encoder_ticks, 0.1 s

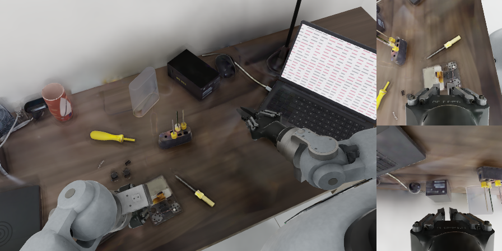R joints -37 37 -52 124 -121 0 -61, 461 -128 141, 89 14 -43, -16 99 0, 11. L joints 73 -18 -10 -127 2 28 50, 335 190 104, 26 -39 -88, -95 6 -30, 16. Camera 5 233 971, 48 -22 -85, -41 -91 0
1632,2467,1454,3456,669,2046,1352,11,2876,1848,1940,604,2066,2371,2615,16

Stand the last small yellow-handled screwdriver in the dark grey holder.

1629,2452,1454,3457,665,2035,1363,12,2561,1676,2158,723,2246,2229,2917,16
